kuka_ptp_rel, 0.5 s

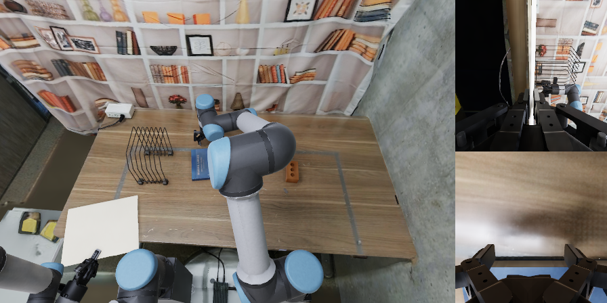R joints -163 -52 89 -127 -90 11, 604 77 30, 0 1 -100, 11 -99 -1, 85. L joints -86 -49 131 -82 -157 90, 77 494 6, 95 -32 0, 0 0 100, 4. Camera -112 -31 1023, 56 1 -83, 1 -100 -1

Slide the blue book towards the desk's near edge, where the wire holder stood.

R: PTP_REL {A1 2.06, A2 -5.34, A3 10.11, A4 -4.73, A5 -0.01, A6 -7.78}
R: GRIP(85.0)
L: GRIP(0.0)
